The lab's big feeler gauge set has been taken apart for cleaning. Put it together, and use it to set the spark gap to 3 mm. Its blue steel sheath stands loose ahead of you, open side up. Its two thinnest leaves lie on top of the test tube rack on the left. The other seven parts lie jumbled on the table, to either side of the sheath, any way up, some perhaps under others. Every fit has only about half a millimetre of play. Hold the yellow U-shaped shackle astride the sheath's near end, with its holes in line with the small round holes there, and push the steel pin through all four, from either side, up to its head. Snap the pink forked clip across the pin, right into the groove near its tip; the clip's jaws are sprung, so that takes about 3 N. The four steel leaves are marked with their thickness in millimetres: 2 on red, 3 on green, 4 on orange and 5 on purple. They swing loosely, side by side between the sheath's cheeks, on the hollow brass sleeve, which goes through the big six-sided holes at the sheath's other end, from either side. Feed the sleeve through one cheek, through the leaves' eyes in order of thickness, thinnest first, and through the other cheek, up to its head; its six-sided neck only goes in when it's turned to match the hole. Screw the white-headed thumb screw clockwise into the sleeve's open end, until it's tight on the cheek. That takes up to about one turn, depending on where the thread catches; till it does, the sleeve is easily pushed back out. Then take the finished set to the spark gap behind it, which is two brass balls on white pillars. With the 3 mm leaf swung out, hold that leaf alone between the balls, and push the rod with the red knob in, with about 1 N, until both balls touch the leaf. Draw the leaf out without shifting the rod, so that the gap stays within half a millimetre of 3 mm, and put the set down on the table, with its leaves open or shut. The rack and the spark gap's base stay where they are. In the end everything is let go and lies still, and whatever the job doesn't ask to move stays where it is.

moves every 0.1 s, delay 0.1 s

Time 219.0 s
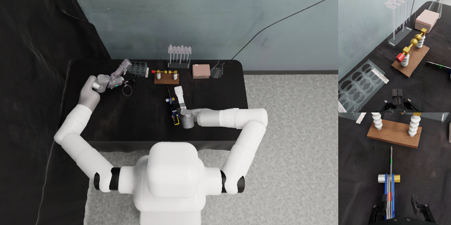C571 R516789367483574565597501525045e597705312 L456777406564557551562500422002e392720298

hold
hold
hold
hold
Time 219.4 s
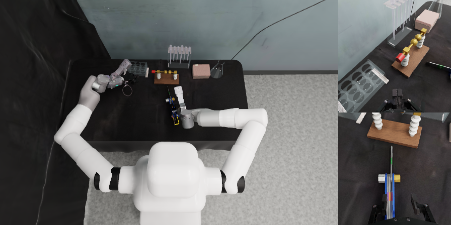C571 R516789367483574565597501525045e597705312 L456777406564557551562500422002e392720298

hold
hold
hold
hold
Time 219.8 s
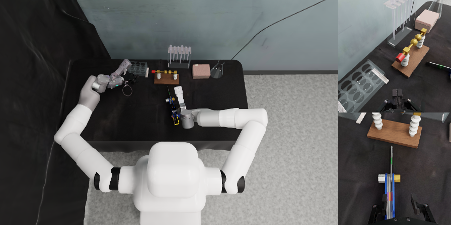C571 R516789367483574565597501525045e597705312 L456777406564557551562500422002e392720298

hold
hold
hold
hold
